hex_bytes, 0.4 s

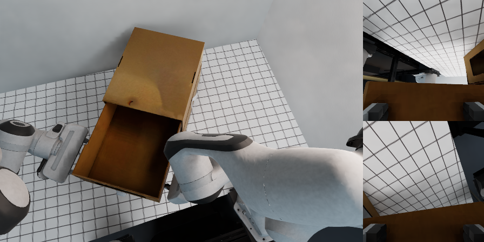R -34 800 116, -64 77 1, -25 -19 -95, 78. L -330 794 166, 90 36 -26, 26 7 96, 78. Camera 998, 0 93 36, 100 0 0

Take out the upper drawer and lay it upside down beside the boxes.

7B7A4D7B17277FD8C70007365A57DF83574B6E1000
